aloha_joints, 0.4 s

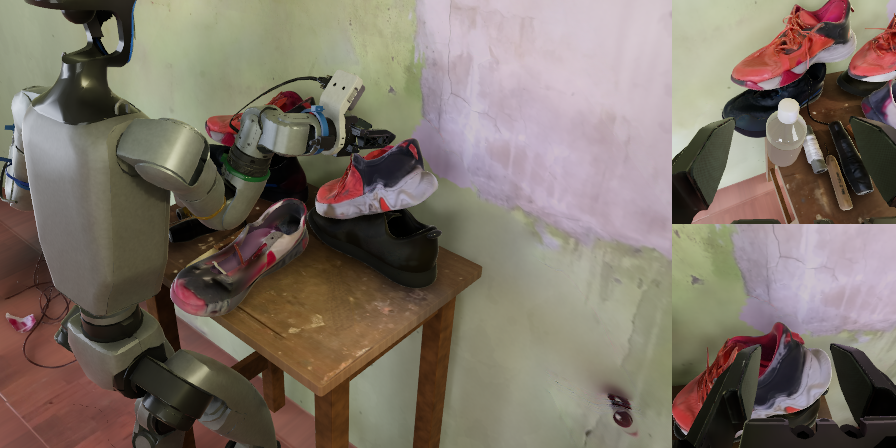R joints -49 13 -24 -41 -90 75 75, 336 -224 288, 95 -20 -25, -19 -98 4, 52. L joints 1 27 60 -34 -5 56 -80, 230 269 211, 87 -40 -29, -40 -91 7, 82. Camera -494 -844 785, 64 54 -54, 65 -76 0
[0.024, 0.474, 1.047, -0.593, -0.083, 0.976, -1.402, 1.00, -0.854, 0.235, -0.411, -0.722, -1.576, 1.307, 1.302, 0.63]

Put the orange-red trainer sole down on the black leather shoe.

[0.024, 0.474, 1.047, -0.593, -0.083, 0.976, -1.402, 1.00, -0.785, 0.217, -0.453, -0.824, -1.559, 1.298, 1.429, 0.65]
